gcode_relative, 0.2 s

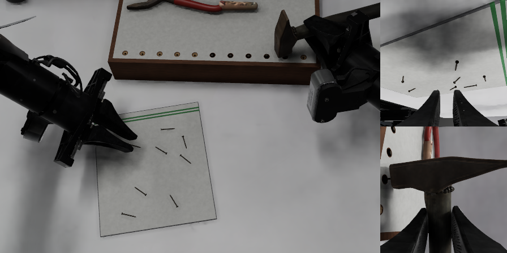R 457 -88 100, 77 62 -17, 19 3 98, 21. L 306 177 44, -16 -68 -71, 97 -25 3, 12. Camera 3 3 707, 44 11 -89, 7 -99 -9

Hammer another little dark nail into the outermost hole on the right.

T1 G91 G1 X2.6 Y-0.9 Z11.3 A2.4 B0.9 C0.4 S0.0
T2 G91 G1 X0.3 Y0.4 Z0.2 A0.0 B0.0 C0.0 S12.0
